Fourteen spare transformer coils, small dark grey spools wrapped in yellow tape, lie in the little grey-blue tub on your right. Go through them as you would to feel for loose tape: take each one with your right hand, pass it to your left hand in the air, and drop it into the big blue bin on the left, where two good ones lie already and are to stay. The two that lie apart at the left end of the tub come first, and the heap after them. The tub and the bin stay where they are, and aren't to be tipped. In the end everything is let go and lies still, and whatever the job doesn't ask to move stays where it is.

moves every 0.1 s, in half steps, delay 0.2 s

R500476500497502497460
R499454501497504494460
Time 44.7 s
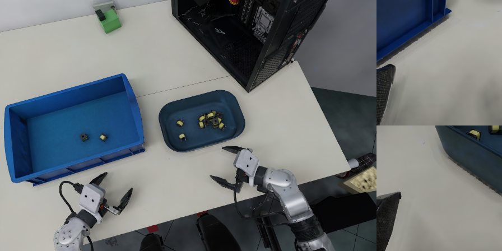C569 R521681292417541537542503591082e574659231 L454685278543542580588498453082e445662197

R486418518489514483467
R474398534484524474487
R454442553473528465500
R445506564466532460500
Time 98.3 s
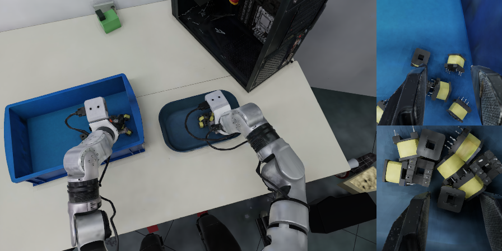C569 R523691325485594531590500544035e550635276 L449677323498571570597483520032e449647248

R500500503500500500480
R500500500500500500486
R500500500500500500486
R499500499500500500486
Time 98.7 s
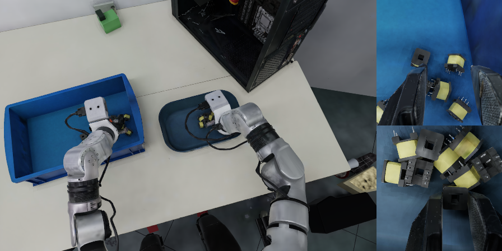C569 R523692325485594531590500544015e549635276 L449677323498571570597483520032e449647248

hold
hold
R499486499503494500490 L500484497500504497500
R497472500507488502490 L502468493502508493500
R486450494517470504490 L513444485502522479500
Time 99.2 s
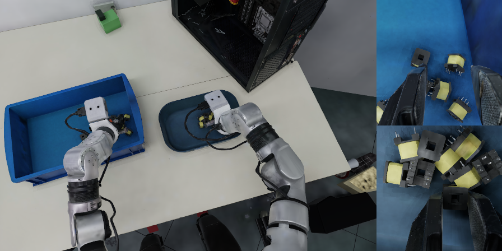C569 R523691325485594531589500545015e550634276 L449677323498571570597483520032e449646248

R472438487524456505490 L529428481506534465500
R449436477531438507490 L545442475505542458500
R436442472536428507490 L556462473503544453500
R433452469541422506490 L568476468503544453500
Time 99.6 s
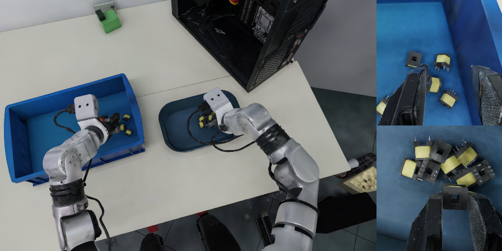C569 R521682325477590538580495560014e556632275 L450668320516569571595471507032e444642247

R433454469542420508490 L572478466505542455500
R431458469542420508490 L587476461506542454500
R429458470545420508490 L592476459505542455500
R432460470545420508490 L595474462505540458500
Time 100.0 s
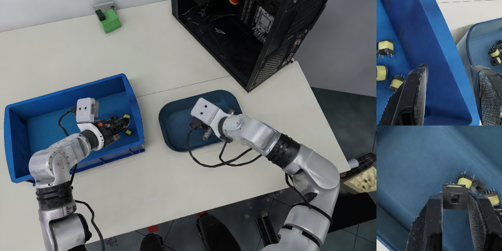C569 R510673319454579541546481587014e563629272 L461663315550559564583447483032e441640246

R435460470545420508490 L595476465505538461500
R442462475542428508490 L593484474504534463500
R450466478538436506490 L586488484506528468500
R461474484528454504490 L561494498504518478500
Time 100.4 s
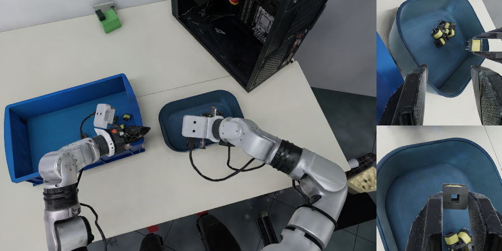C569 R498666313432566532503459591014e565628270 L476660308575543550563430465032e442642245

R471480489520466504490 L542500505502512485500
R483486496511482503490e493512504 L520502507500504492500
R493492501506492503490 L511496503
R498490504 L504494502
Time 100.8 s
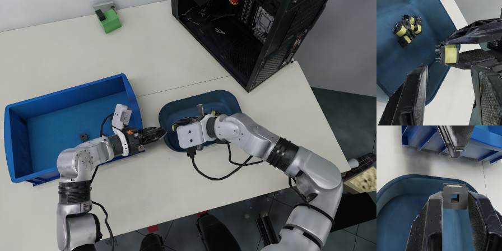C569 R491663310423560521480446582014e564629271 L486660307585532542550424458032e445644247

R500490506 L504494502
R498494504 L504494502
R500494506 L504494502
R500496503 L504494502
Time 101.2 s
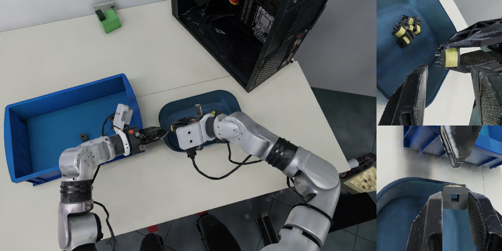C569 R491663310422560520478444580014e564630271 L486660307585532542549424457032e446644247

L503494500
L503496500
hold
hold
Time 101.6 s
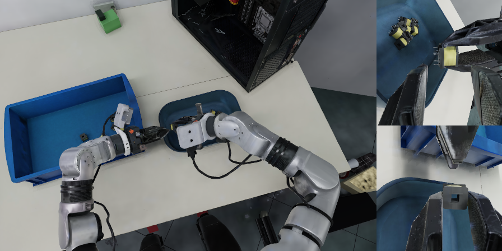C569 R491662310422559521479444580015e564631271 L487660307586531541548423457032e446645247

hold
L507504505
L515508508
L522512512
L525514515
L521512514
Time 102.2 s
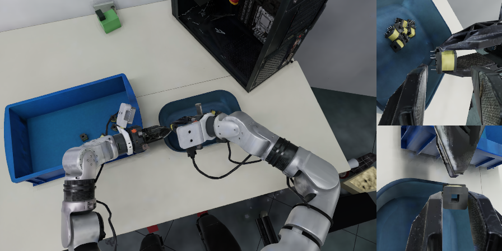C569 R491662310422559521479444580015e564631271 L489660308586529541547423457032e447645248

L512510510
L505506506
L503504503
L501504501500500503468
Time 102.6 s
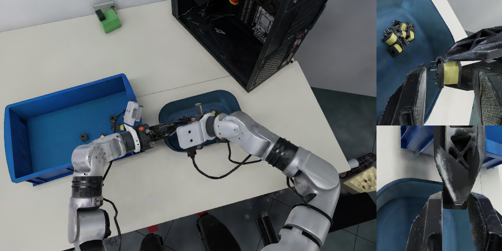C569 R491662310422559521479444580015e564631271 L493661310586529541547423457032e450645250

L501504501500500503468
L501504501500500503482
L503502500500502503485
L500502500500502503485
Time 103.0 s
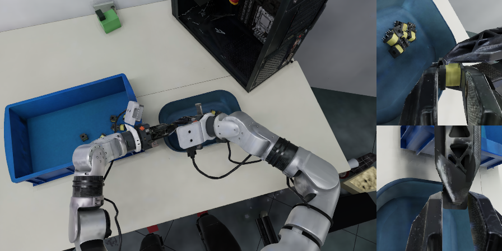C569 R491662310422559521479444580015e564631271 L493662310586530542547423457015e450645250

L500502500501502501485
hold
hold
R500498500500500500514
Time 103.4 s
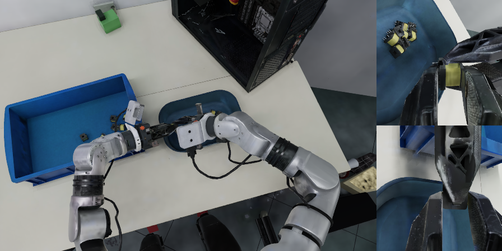C569 R491662311422559521479444580015e564631271 L493662311586530541548424457015e450645250

R500498500499500499514
R509494498499502499511 L492496497499498501490
R517490498497506500500 L483490494500496503490
R535486500487524501500 L458478490499486514490
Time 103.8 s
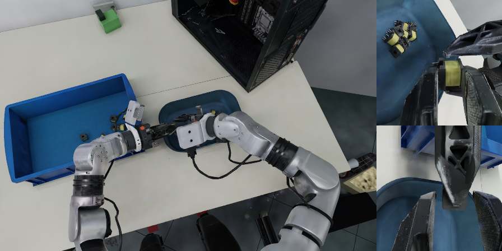C569 R491662310422559521479444580027e564630271 L493662310586531541548424456015e450645250

R551488502479540500500 L434468487500474524490
R556506508469560501500 L419474498502460541490
R556520514462572503500 L413478512505450553490
R552534518457576501500 L397496532504442561490
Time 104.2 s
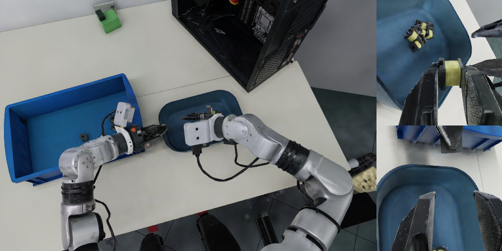C569 R498660311426561529492449586027e568628269 L485660309576541550562430464015e446646247

R554540524456578499500 L388512543504440561490
R553548525455580498500 L372530552503442560490e486484497
R551548523456580499500 L369536558503446557490e486480499
R554550524455582498500 L369550558502452552490
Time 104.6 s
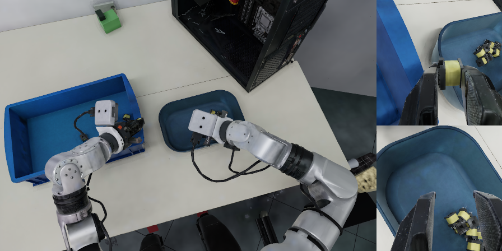C569 R506664315442569544533470590027e568628268 L468661315538561570590458488015e446647246

R553550522456580499500 L376562557501454548490
R547552516459574500500e464538514 L389566545501460543490
R542550513463566498500e464540511 L412566534503466538490
R531542507472548499500 L444554519503478527490
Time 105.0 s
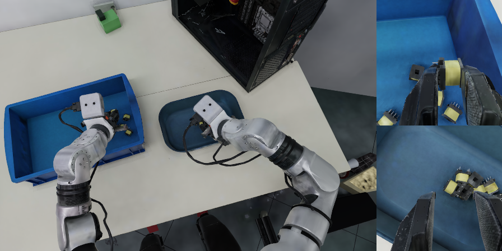C569 R513673320464580548572491569027e563632271 L447670325498566575598486514015e446644247

R525532507480536499500 L463538510502484520490
R513522499490518498500 L479520503502492511518
R506512497494508500500 L487512501500496508518
R503504497 L492502500500498506515
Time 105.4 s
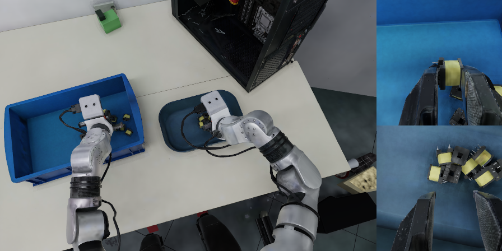C569 R518679322478587544588499547027e558637273 L439679328480564575597499526016e449645249

R502504496e494510500 L493502498
R499504496e494510500 L496496501
R503502497 L496498501
R506500500 L496498501
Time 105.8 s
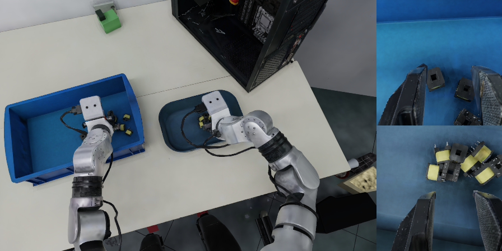C569 R518680321478588543589501545027e557638273 L438680328479564574596501527033e449646249

L497498500
hold
hold
hold
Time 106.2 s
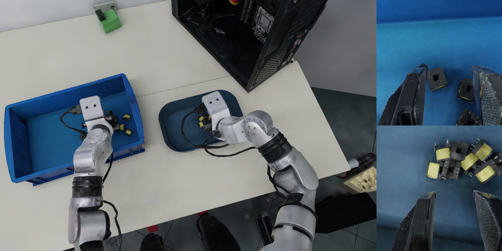C569 R518680321478588542589501545027e557639272 L438680328478563574596502527033e449646249

hold
R493504495493504504508
R486510488487508509508
R484514485482510513500
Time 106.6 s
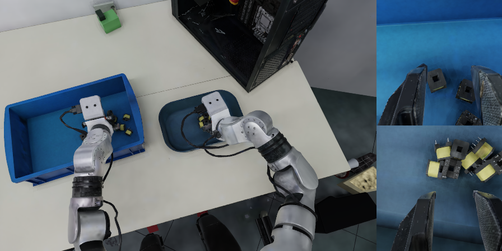C569 R518681321479588542589500545029e557639273 L438680328478563574596502527033e449646249

R484512485482508516500
R486526497488506511500
R486540508494504505500e476522500
R488544514e472520502
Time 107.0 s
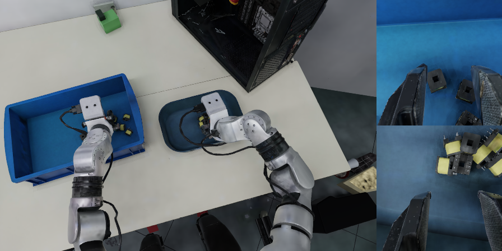C569 R516682319476590537591507541034e556639273 L438680328478563574596502527033e449646249

R498542515
R501526518
R496520517
R496510517
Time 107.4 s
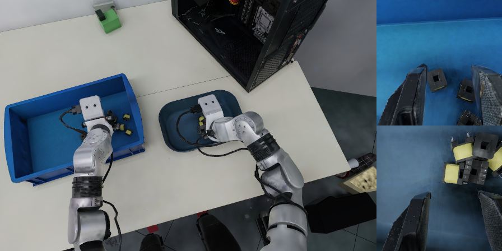C569 R513689321474590535591511539035e551642273 L438680328478563574596502527033e449646249

R497508514
R497506511
R495504507
R497504503
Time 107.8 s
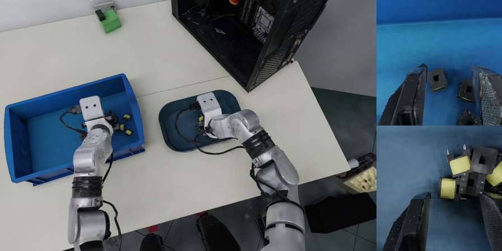C569 R513691324474590535592511538035e549641274 L438680328478563574596502527033e449646249

hold
hold
hold
R497502500500498500465
